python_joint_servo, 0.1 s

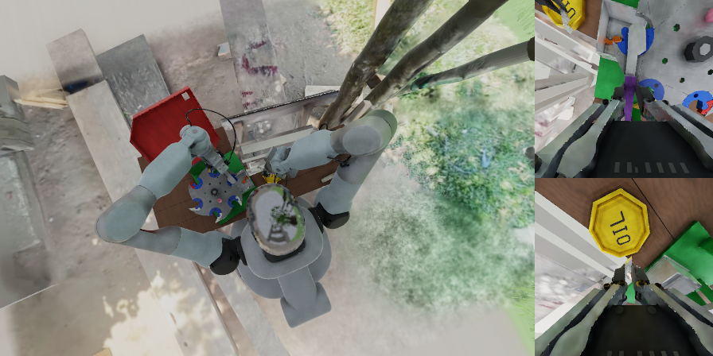R joints -87 -71 61 138 -25 18 -15, 285 -55 486, 16 21 -97, -66 75 5, 11. L joints 97 58 -69 -109 -39 -19 66, 357 128 550, -14 -8 -99, -40 92 -2, 18. Camera 51 23 1626, 17 -7 -98, -37 -93 0
right.servo_j([-1.512, -1.244, 1.070, 2.402, -0.444, 0.322, -0.255])
right.gripper.move(0.011)
left.servo_j([1.692, 1.013, -1.210, -1.903, -0.680, -0.331, 1.145])
left.gripper.move(0.018)

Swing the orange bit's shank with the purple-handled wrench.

right.servo_j([-1.505, -1.274, 1.157, 2.387, -0.221, 0.280, -0.336])
right.gripper.move(0.000)
left.servo_j([1.690, 1.014, -1.205, -1.906, -0.678, -0.330, 1.152])
left.gripper.move(0.000)
